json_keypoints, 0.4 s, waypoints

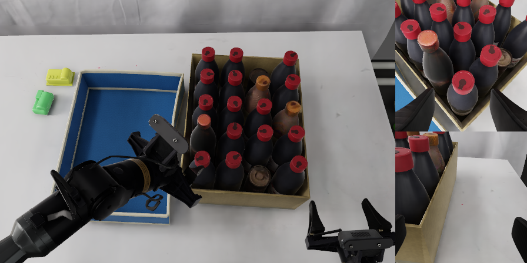R 180 -294 166, 97 2 -25, 2 -100 2, 100. L 252 10 255, 48 -54 -69, -75 -66 0, 54. Camera -3 0 865, 46 -2 -89, -2 -100 1
{"right": {"points": [64.5, -296.5, 196.9, 179.0, -234.3, 165.1, 182.0, -354.1, 167.6]}, "left": {"points": [194.9, 74.9, 338.4, 224.5, -14.4, 255.3, 279.8, 34.5, 255.3]}}

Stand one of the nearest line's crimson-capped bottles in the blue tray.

{"left": {"points": [220.4, 44.7, 280.7, 250.5, -44.9, 197.9, 305.8, 4.1, 198.0]}}
